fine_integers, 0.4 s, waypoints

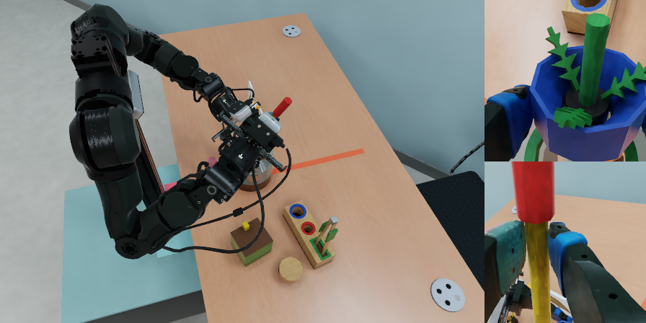R 310 -117 388, 75 66 -5, 59 -70 -40, 10. L 307 -17 182, 44 -72 -53, -89 -42 -17, 50. Camera 122 -561 922, 15 55 -82, 96 -27 0
31038,-11692,38837,-18360,-2883,-14979,999,30738,-1686,18176,20060,-14113,12508,5040

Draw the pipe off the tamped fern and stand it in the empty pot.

30601,-11314,38945,-15132,-3377,-17122,0,30734,-1675,18177,20060,-14136,12490,876
